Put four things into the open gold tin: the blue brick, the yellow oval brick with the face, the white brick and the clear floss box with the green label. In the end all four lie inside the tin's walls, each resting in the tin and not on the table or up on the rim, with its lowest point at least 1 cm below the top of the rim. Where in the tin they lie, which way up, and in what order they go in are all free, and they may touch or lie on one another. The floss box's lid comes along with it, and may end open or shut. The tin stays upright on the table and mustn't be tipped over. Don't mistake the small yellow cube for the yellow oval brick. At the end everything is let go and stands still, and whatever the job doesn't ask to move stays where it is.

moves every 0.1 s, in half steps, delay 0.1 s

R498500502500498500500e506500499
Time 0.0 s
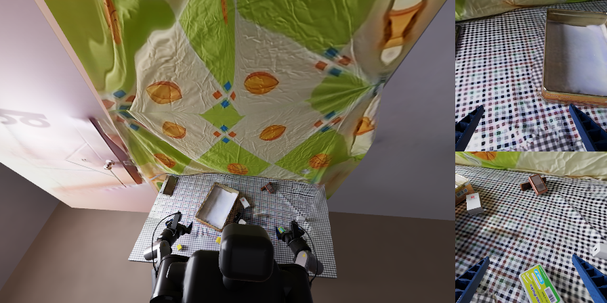C551 R587802345486558580599501516101e562762233 L432805357528559576594498467101e430761242

R491498509502492500500e522496499
R482496517504484497500e546492498
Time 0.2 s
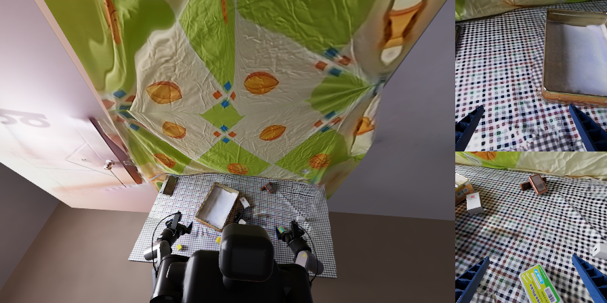C551 R586802345485558580598501518101e565762232 L432805357528559576594498467101e430761242

R474496518504476497500e566486499
R470502514501470496500e583478501
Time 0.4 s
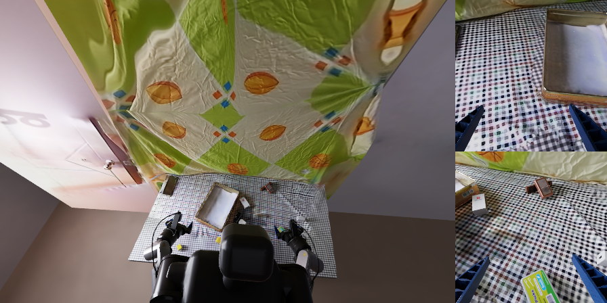C551 R585802347480557580597500524101e569761232 L432805357528559576594498467101e430761242

R471510508497468496500e596468505
R476518499494468497500e604458510
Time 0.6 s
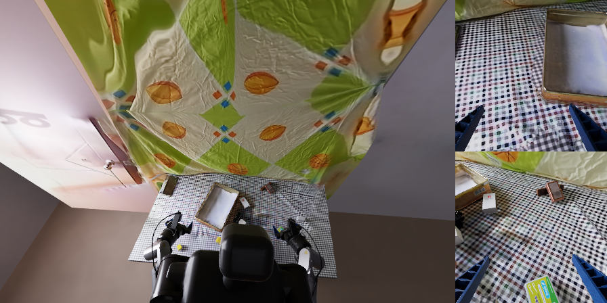C551 R581802348470557577593499537101e580757233 L432805357528559576594498467101e430761242

R486526488489470495500e605448514
R501534478487474494500e601438518
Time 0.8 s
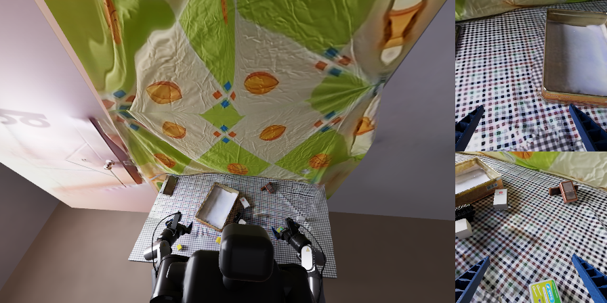C551 R579804348463559571589499546101e591752234 L432805357528559576594498467101e430761242

R518538469485478492500e596430521
R533540463480482489500e586426524
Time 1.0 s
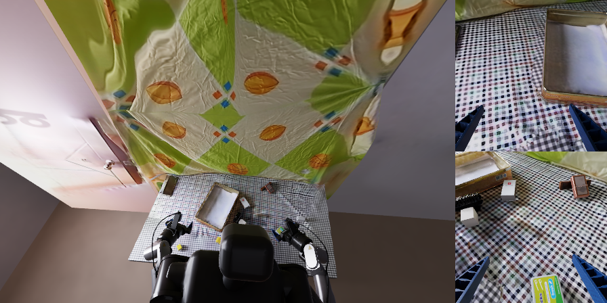C551 R580807346460562567586500552101e598747235 L432805357528559576594498467101e430761242

R547536461480488489500e574426526
R554528464482492488500e560432526
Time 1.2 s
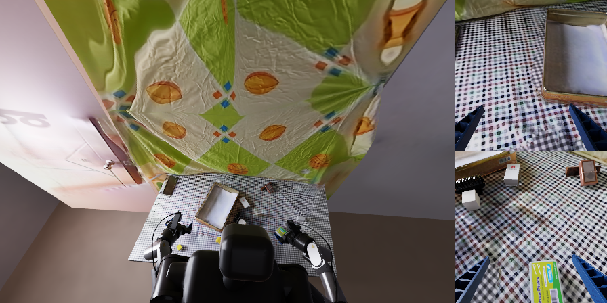C551 R585811341459569559582501557101e608738238 L432805357528559576594498467101e430761242

R554524468484494488500e545440522
R545516478488496489500e533454520
